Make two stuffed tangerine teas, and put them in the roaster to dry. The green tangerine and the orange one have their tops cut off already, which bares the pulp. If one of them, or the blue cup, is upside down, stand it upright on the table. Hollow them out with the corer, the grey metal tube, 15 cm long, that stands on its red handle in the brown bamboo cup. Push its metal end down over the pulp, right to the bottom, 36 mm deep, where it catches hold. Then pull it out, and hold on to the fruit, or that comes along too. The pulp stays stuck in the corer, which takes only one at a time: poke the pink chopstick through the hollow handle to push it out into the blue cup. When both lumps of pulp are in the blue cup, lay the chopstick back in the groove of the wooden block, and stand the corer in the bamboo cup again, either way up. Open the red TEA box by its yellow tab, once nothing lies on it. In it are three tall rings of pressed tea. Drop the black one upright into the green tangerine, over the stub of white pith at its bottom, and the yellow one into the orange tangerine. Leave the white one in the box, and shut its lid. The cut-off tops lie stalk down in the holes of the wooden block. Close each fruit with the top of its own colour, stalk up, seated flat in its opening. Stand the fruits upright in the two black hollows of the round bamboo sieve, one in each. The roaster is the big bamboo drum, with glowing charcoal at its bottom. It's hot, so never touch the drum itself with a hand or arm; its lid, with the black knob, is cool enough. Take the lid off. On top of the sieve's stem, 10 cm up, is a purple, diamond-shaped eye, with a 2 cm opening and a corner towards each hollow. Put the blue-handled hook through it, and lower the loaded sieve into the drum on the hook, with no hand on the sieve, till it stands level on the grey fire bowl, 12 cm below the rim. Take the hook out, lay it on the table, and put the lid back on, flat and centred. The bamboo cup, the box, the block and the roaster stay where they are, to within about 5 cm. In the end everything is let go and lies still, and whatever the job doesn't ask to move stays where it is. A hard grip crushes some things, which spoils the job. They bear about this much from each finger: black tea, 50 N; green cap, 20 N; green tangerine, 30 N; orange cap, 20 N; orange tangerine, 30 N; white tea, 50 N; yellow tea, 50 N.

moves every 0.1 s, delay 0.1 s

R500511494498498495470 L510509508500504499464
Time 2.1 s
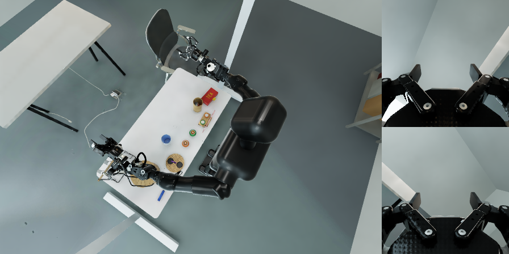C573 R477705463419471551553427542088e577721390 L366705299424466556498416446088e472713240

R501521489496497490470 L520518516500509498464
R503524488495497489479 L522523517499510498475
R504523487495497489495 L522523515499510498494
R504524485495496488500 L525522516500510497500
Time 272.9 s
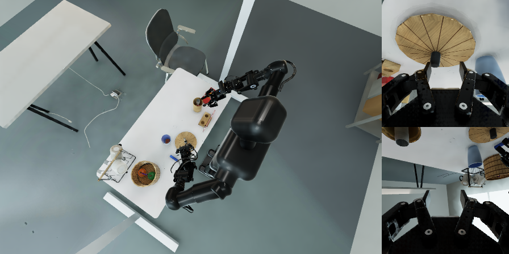C573 R517756376416550479519491402057e621684391 L484807307487579560595493530055e477720219

L509499505503503503500
L507499505503502503500
L508499505503503503500
L508499504502503503500
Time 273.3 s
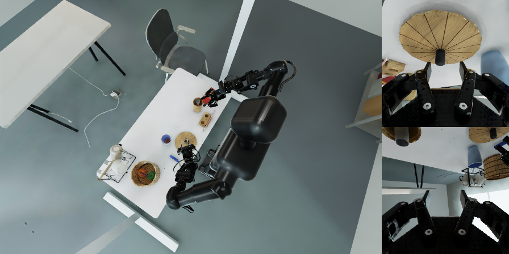C573 R517756376416550479519491402057e621684391 L487807309486576564597497525055e478722220

L507499504502502502500
L505499503
L502500501
hold
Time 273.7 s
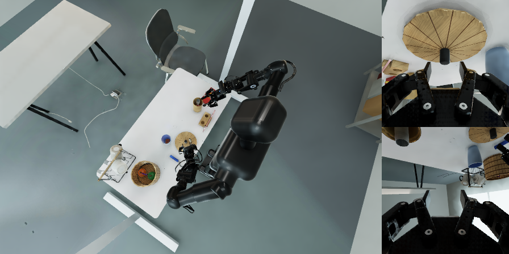C573 R517756376416550479519491402057e621684391 L489807310486574565597498523055e478723220

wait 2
L498507507
L497513512
L498510510
L499507509
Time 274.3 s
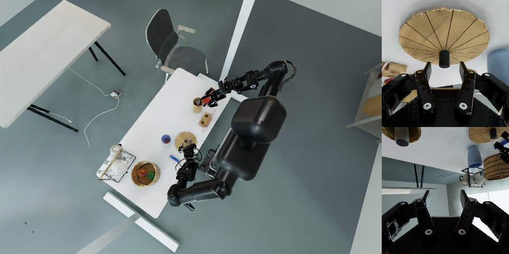C573 R517756376416550479519491402057e621684391 L488810312486574565597499523055e478725223

L498508509
L498508509
L499506507
L499504505
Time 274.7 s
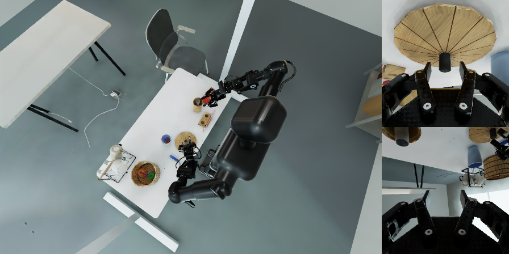C573 R517756376416550479519491402057e621684391 L488813315486574565597499523055e479728226

L499504505
L498505506
L499504506
L499503504e504506500
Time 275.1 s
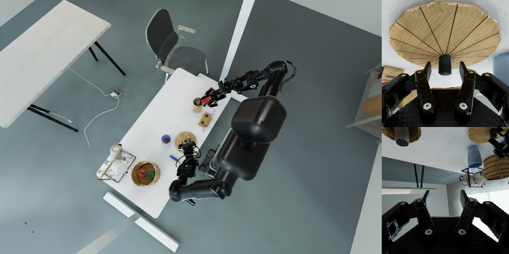C573 R517756376416550479519491402057e621684391 L487815317486574565597499523055e480729227

L499502503e504505498
L500503500499500500460
L500501500499500500460
L499499501500500500468
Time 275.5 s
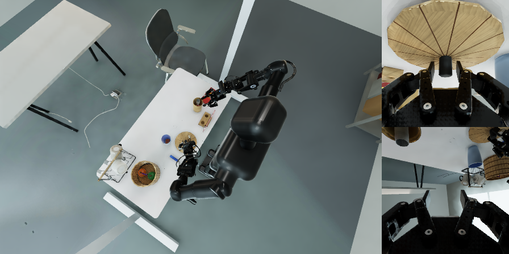C573 R517756376416550479519491402057e621684391 L487816318486574565597499523033e481731228

L499499500500500500487
L499499500500500500487
L499499500500500500487
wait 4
L500485500
L500471500
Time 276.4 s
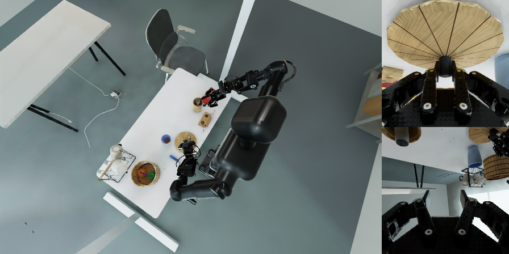C573 R517756376416550479519491402057e621684391 L487815318486575565597498523024e480729227

L497463489501499499490
L496462475500497499490
L491464462499495499490
L488464458499494498490
